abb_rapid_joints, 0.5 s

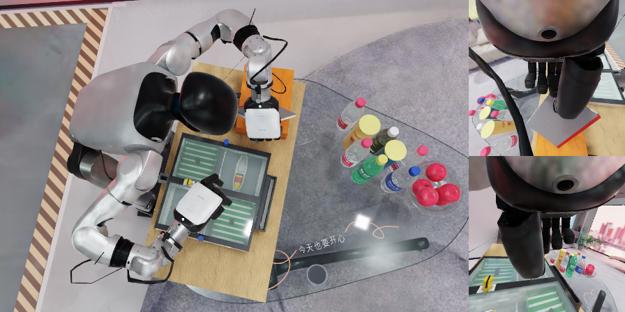R joints 17 -57 -61 -24 -63 -62 -41, 157 -132 369, 25 31 -92, 28 88 37, 45, tips 7 80 205, -10 178 199, -14 78 131, -32 79 122, -51 87 115. L joints -99 73 -29 -18 8 -33 -68, 248 93 390, -26 41 -87, -6 89 44, 9, tips -58 -106 196, -69 -156 185, -50 -79 119, -66 -79 108, -83 -83 96. Camera 234 -315 1457, -4 27 -96, 99 16 0
T_ROB_R: MoveAbsJ [17.3,-57.4,-61.0,-24.0,-63.3,-61.9,-41.2], vmax, fine, tool0;
T_ROB_R: g_MoveTo 45.3;
T_ROB_R: Set_thumb [6.8,79.6,205.1];
T_ROB_R: Set_index [-10.0,178.1,199.3];
T_ROB_R: Set_middle [-14.3,78.3,130.8];
T_ROB_R: Set_ring [-31.7,79.5,121.7];
T_ROB_R: Set_little [-51.5,87.2,115.3];
T_ROB_L: MoveAbsJ [-99.1,72.9,-29.4,-17.5,7.7,-33.4,-67.7], vmax, fine, tool0;
T_ROB_L: g_MoveTo 9.5;
T_ROB_L: Set_thumb [-57.9,-105.7,196.4];
T_ROB_L: Set_index [-69.0,-155.9,184.5];
T_ROB_L: Set_middle [-49.6,-79.1,118.9];
T_ROB_L: Set_ring [-65.6,-78.5,108.0];
T_ROB_L: Set_little [-83.3,-83.5,95.8];

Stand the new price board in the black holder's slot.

T_ROB_R: MoveAbsJ [7.6,-52.3,-58.8,-40.6,-69.3,-56.7,-44.2], vmax, fine, tool0;
T_ROB_R: g_MoveTo 51.3;
T_ROB_R: Set_thumb [6.9,78.7,204.7];
T_ROB_R: Set_index [-10.0,178.2,199.3];
T_ROB_R: Set_little [-51.5,87.2,115.2];
T_ROB_L: MoveAbsJ [-99.4,70.8,-22.2,-7.6,2.6,-27.9,-58.5], vmax, fine, tool0;
T_ROB_L: g_MoveTo 0.0;
T_ROB_L: Set_thumb [-57.8,-104.9,196.4];
T_ROB_L: Set_index [-68.9,-155.8,184.5];
